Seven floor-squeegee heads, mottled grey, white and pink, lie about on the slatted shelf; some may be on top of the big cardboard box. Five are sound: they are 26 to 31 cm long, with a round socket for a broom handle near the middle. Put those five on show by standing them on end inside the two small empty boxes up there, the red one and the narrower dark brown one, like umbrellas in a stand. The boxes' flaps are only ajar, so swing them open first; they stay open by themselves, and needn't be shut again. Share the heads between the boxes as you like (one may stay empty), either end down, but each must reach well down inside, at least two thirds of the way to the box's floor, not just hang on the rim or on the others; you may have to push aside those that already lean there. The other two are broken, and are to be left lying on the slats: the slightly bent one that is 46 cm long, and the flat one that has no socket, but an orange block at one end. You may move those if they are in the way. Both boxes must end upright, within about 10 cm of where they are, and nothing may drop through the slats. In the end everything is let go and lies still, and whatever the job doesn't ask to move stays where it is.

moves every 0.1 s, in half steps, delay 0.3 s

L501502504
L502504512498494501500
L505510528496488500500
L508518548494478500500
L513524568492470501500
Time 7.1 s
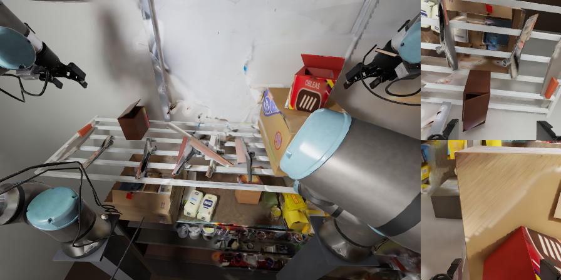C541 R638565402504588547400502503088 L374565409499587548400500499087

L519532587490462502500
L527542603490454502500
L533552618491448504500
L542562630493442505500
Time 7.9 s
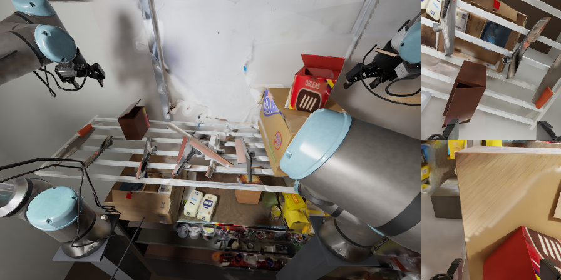C541 R638565402504588547400502503088 L378573428485590540405497470087

L579610648511436517500
L585616641516438519500
L589620635521442520500
L590622626522446519500
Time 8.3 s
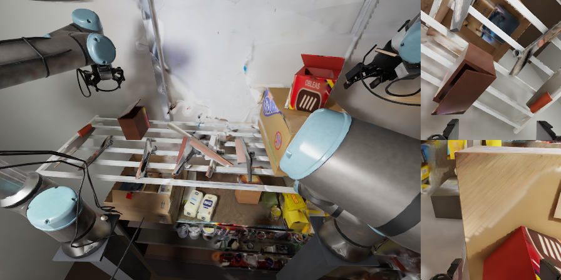C541 R638565402504588547400502503088 L386585448468589533419492442087

L590620615524450518500
L587618603526456518500
L582612590526462518500
L573602577525468516500
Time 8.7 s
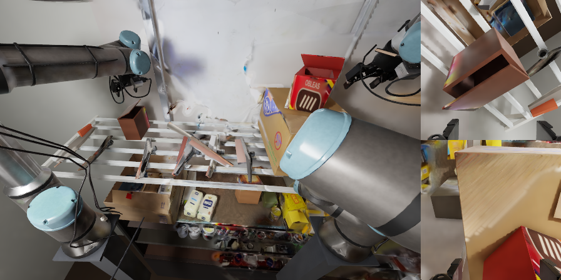C541 R638565402504588547400502503088 L395598462455584530434491426087

L563590563524474512500
L553572548519480510500
L539554534516486507500
L526534522510492505500
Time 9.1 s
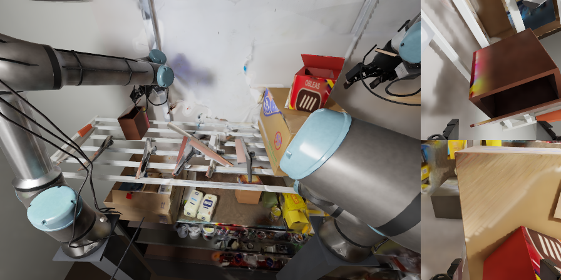C541 R638565402504588547400502503088 L405611473444577530448495415087

L516520513506496504500
L509510507
L506504504
L503502503
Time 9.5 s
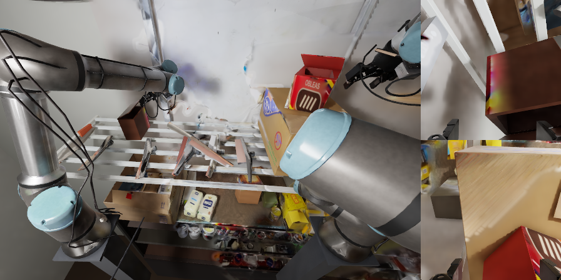C541 R638565402504588547400502503088 L410619478439573531454499411087

hold
hold
hold
hold
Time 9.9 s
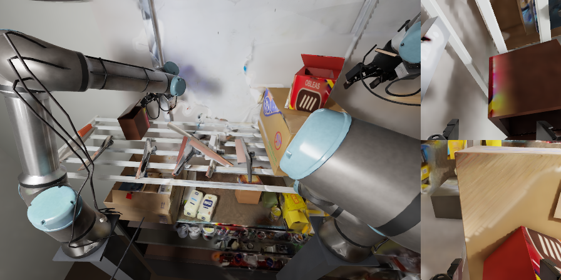C541 R638565402504588547400502503088 L411620478438572531454500411087

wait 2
L490504502
L480510504
L469516503
L459520505500498500500
L455524505
L453524505
L453524505
L459522505500498500500
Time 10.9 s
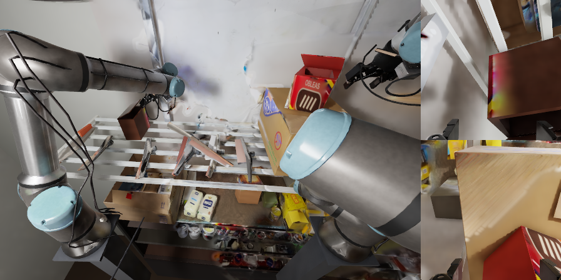C541 R638565402504588547400502503088 L407621479438572532455500411087

L459510505
L458498503
L457488504
L457482504
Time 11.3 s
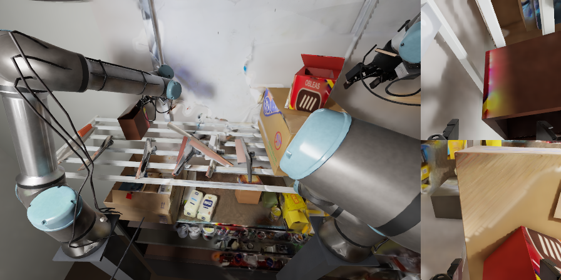C541 R638565402504588547400502503088 L402624480438572531455500411087

L457476504
L455474505
L457474504
L454474503
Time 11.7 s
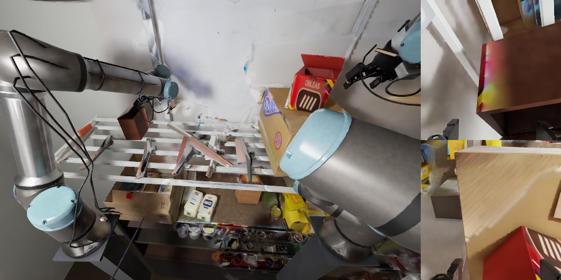C541 R638565402504588547400502503088 L398623480438572531455500411087

L454476503
L452478504
L454480503
L457482504
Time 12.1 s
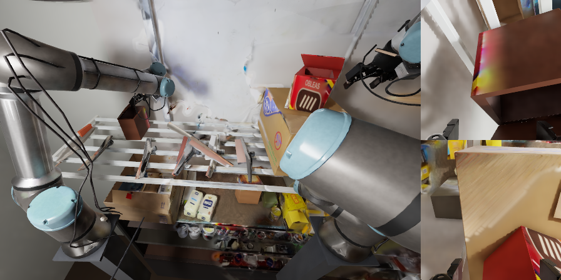C541 R638565402504588547400502503088 L393620481438572531455500411087

L460482503
L462484502
L467486502
L468486502
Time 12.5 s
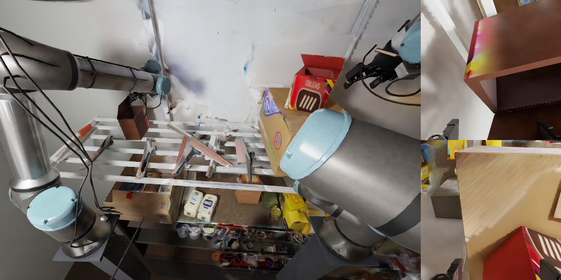C541 R638565402504588547400502503088 L388618481438572531455500411087

L471488503
L477490500
L479490502
L481490501
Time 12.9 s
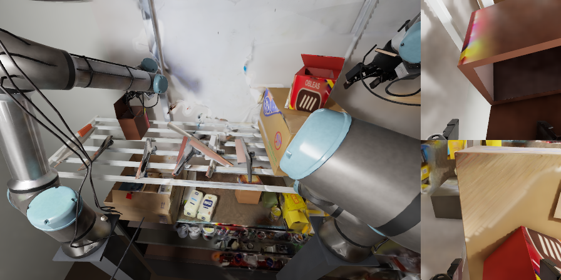C541 R638565402504588547400502503088 L384616482438572531455500411087

L483490500
L483490500
L485490499
L485490499
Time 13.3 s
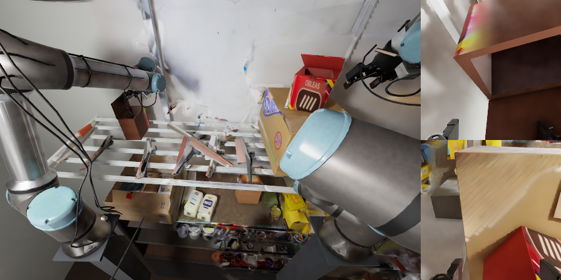C541 R638565402504588547400502503088 L382615482438572531455500411087

L487492501
L487492501
L487492501
L489492500
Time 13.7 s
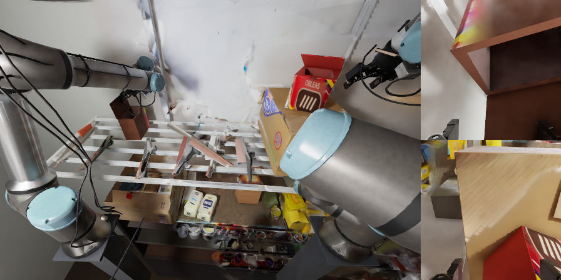C541 R638565402504588547400502503088 L380614482438572531455500411087

L489492500
L490492502
L490492502
L490494502
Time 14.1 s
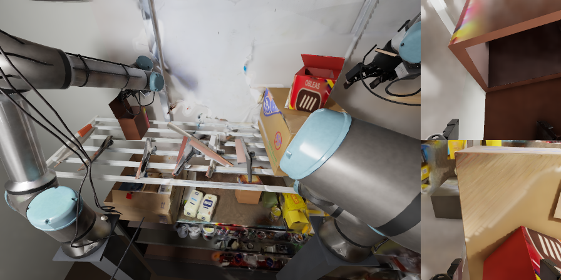C541 R638565402504588547400502503088 L379614482438572531455499411087

L490492502
L489492500
L489492500
L489492500
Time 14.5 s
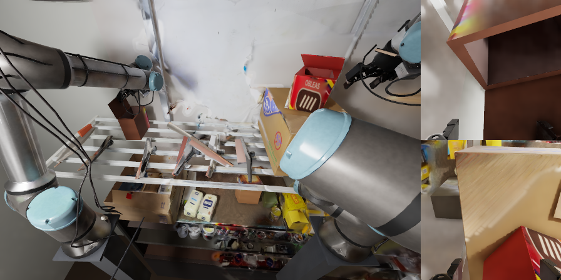C541 R638565402504588547400502503088 L378613482438572531455499411087

L492494501
L494494500
L496496500
L497496499
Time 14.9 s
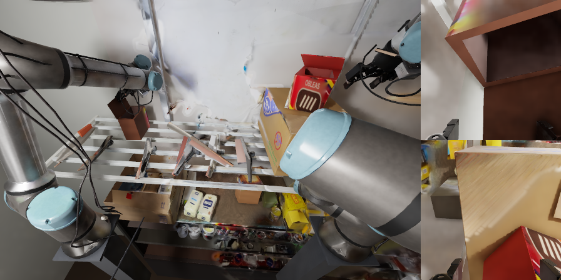C541 R638565402504588547400502503088 L377613482438572531455499411087

L498496501
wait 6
L533518464486510497500
L600552377454538492500
L656584283424564487500
L640578298429560489500
L624574295431558488500
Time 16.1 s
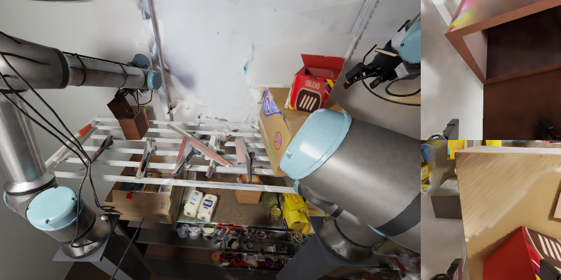C541 R638565402504588547400502503088 L379613480439573530453498412087

L579550356454540492500
L549532406470524494500
L527518447484514498500
L513510472491506499500
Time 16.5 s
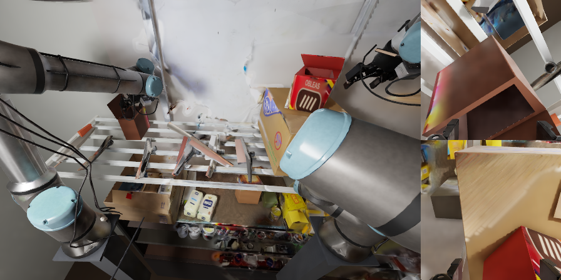C541 R638565402504588547400502503088 L396622456450584521433477430087

L505506485
L503504492
L500504496
hold
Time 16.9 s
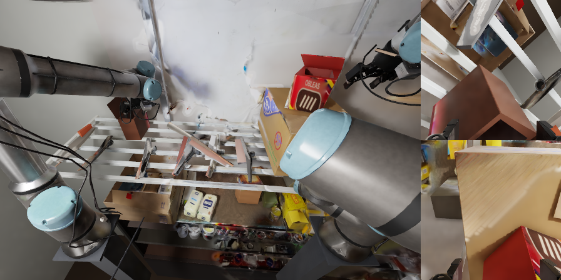C541 R638565402504588547400502503088 L399624450452586518429474435087

hold
hold
L508514499490504502500
L527548487464514501500
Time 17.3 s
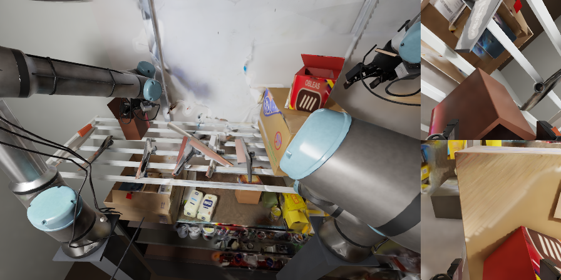C541 R638565402504588547400502503088 L399625449452586517428473436087

L553592471427528500500
L577628451393538494500
L592646432372542490500
L593640423369538484500
L576612432390528482500
L554574451424516487500
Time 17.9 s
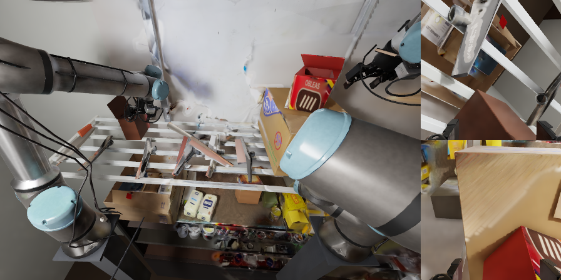C541 R638565402504588547400502503088 L405634446452588499423458452087

L532544471455508489500
L516522487476504494500
L507510495490502497500
L504506499
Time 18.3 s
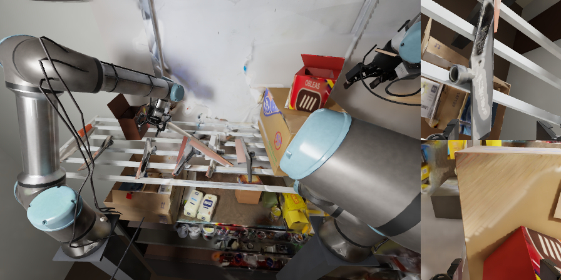C541 R638565402504588547400502503088 L414648438455582465416448486087

hold
hold
hold
hold
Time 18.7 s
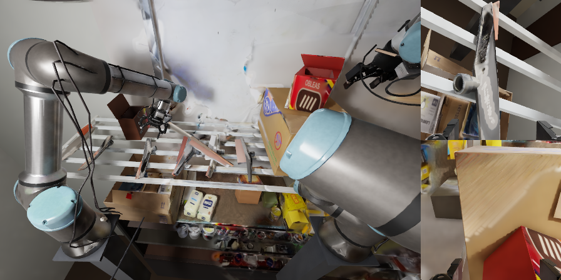C541 R638565402504588547400502503088 L416650437456580460415449491087

hold
L498506501500500500478
L497514499502500499478
L495520498502500499478
L494526496
